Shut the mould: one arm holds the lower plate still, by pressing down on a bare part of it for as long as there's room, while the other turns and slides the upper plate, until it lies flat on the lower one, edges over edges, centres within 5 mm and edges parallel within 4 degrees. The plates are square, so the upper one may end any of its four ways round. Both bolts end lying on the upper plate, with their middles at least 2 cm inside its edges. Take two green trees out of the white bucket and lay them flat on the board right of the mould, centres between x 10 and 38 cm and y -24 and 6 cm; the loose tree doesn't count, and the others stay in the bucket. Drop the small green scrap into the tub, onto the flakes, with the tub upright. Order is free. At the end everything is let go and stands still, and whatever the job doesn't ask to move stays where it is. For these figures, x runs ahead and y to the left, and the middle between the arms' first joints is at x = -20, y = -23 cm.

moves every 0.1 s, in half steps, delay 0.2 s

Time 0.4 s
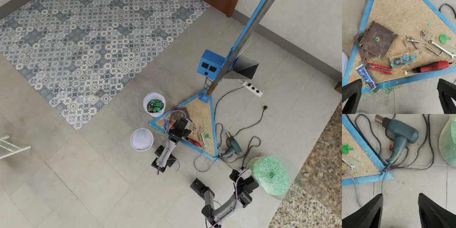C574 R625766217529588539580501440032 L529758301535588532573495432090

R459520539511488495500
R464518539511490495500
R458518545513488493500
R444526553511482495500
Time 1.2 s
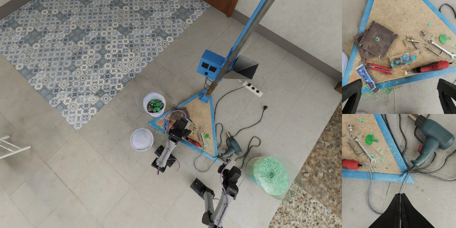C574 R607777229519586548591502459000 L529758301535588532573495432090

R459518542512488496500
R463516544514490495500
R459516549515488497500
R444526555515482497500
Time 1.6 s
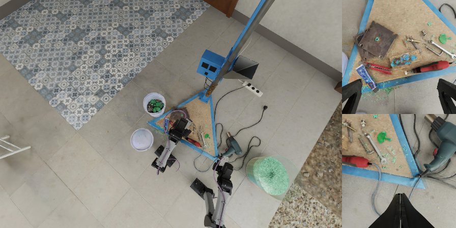C574 R598782235515584551595502469000 L529758301535588532573495432090

R458520545512488499500
R461520548510488497500
R457524553512488496500
R445532560512482496500
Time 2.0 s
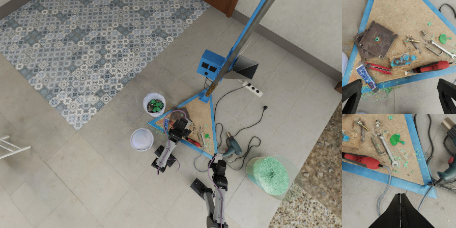C574 R589787242510582556598502479000 L529758301535588532573495432090

R458526548512488499500
R459522552512490499500
R454520556514488499500
R441528562512484499500
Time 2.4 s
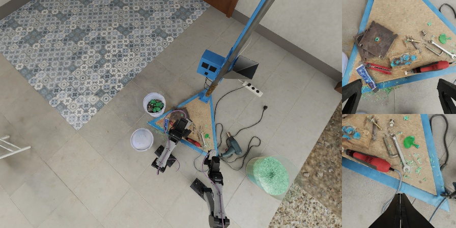C574 R580793248505581559599502489000 L529758301535588532573495432090

R455524550510488500500
R456520552512488499500 L501514512498502504460
R451520555514488499500 L501530522495504506460
R439528562514484499500 L502544533491506509465
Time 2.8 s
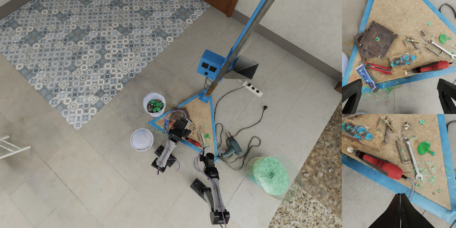C574 R572798255499580560600502499000 L530758301535588532573495432071

R452524550510488500500 L501540529493506507485
R454520553512488499500 L502544530493508507492
R451516558514488499500 L503546535494510509500
R436520566514484499500 L503556542493510510500
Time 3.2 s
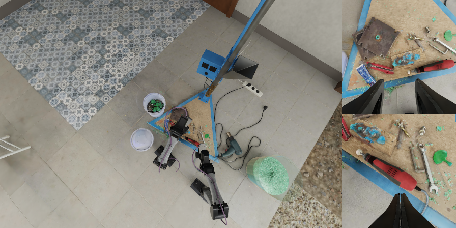C574 R564803261495578562600501507000 L530764306532591527572496431036

R449510556513488501500 L503548535491510509500
R450500564516488501500 L502548533491510509500
R447494573518488502500 L501548536493510510500
R433500581518484502500 L502556540491510511500
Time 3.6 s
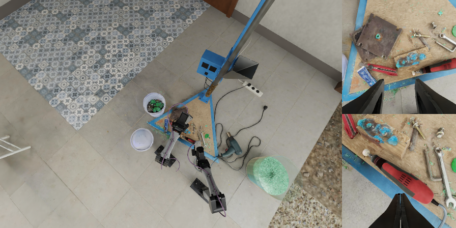C574 R556810267490578561599501514000 L530772312527594522570496429036

R445502564516486501500 L501546532491508509500
R447502563516488501500 L497546534494508509500
R443498568517488503500 L497546537494510509500
R431502579517486503500 L497556544492510513500
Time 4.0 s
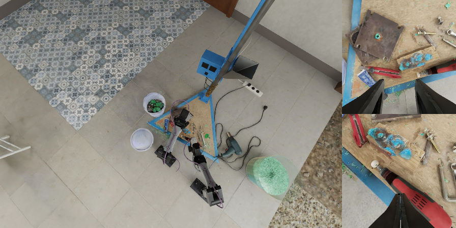C574 R548813274487576563598501520000 L531779317524596517567496426036

R442500564515488504500 L497546534493508510500
R444502563514490502500 L497540537493508510500
R443500568514490502500 L498534541495508511500
R433504581515490504500 L498544548494510512500
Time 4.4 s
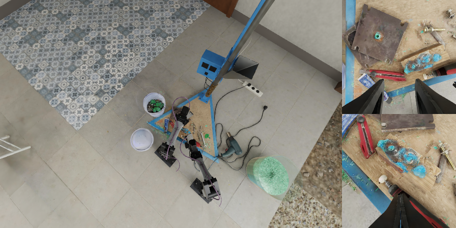C574 R541817283483574565597500525000 L532788322519598510564495424036

R444502563512490503500 L496542535493508510500
R446506559512492503500 L495544534493508510500
R444504563512492503500 L494540536493508510500
R433506575512490503500 L497546544492510513500
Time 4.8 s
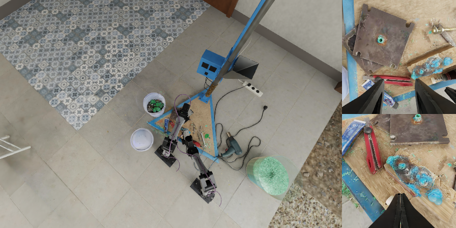C574 R533819292480571567596500529000 L532796328515599506562496421036

R445506560511492502500 L495542534493508510500
R448510557510492503500 L493546527493506510500
R447512560510492503500 L491544529493506510500
R438516575510490503500 L494550536491508511500
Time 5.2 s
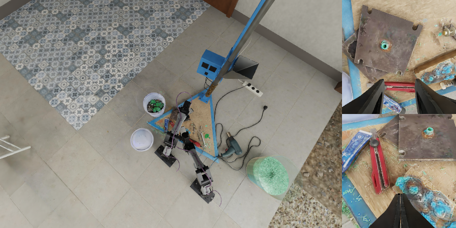C574 R525821301477569569595500532000 L533803333510599502559496419036

R449516552507492503500 L493542527491506509500
R451520548504492502500 L491546521491506509500
R452524550503492500500 L490546520493504507500
R460520547503494500500 L490536517495504506500
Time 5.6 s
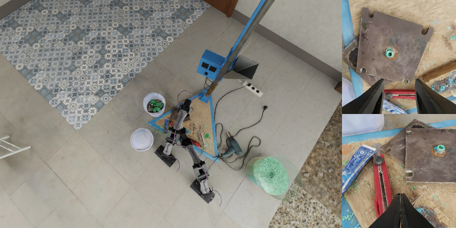C574 R518823312474565571594500534000 L534810339507600500556496417036

R465528540499494498500 L489544513495502506500
R472534533496494498500 L490540510496502505500
R470530537496496498500 L491542509495502504500
R476530525496496498500 L490540503494500505500
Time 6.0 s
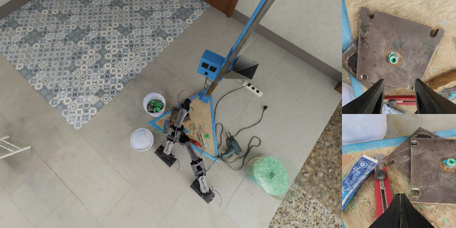C574 R513825320473563573593499536000 L534816341504600499555497416036

R480530517494496499500 L487540499492500503500
R481528514494496499500 L486538495492500503500
R482526516 L487536492492500503500
R482526513 L489536491491500504500
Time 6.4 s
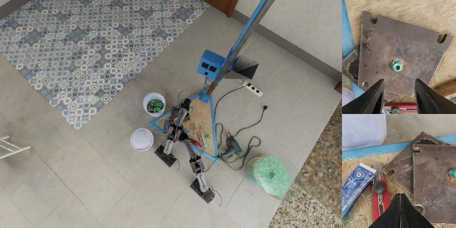C574 R511826325472563573593499536000 L534820344504600500555498416036

R484528509 L489536491491500504500
R484528509 L487536489491500504500
R483526510 L487534489491500504500
R486524508 L486530488491500504500
